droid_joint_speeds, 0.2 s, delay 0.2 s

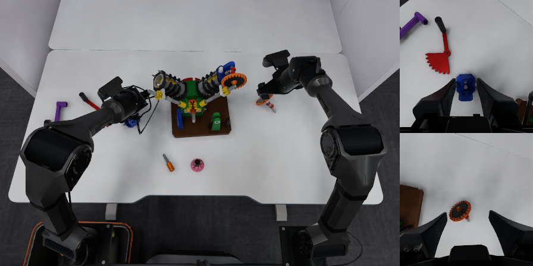R joints 7 121 -92 0 49 -13, 481 -258 86, 29 5 -96, 32 -95 5, 93. L joints -20 116 -70 38 43 -93, 411 243 61, 34 33 -88, 70 -72 0, 45. Camera -1 3 849, 39 -1 -92, 1 -100 2

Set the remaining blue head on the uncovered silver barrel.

[0.10, 0.02, 0.01, -0.16, -0.01, -0.08, 0.06, 0.00, 0.00, 0.00, 0.00, 0.00, 0.00, 0.56]
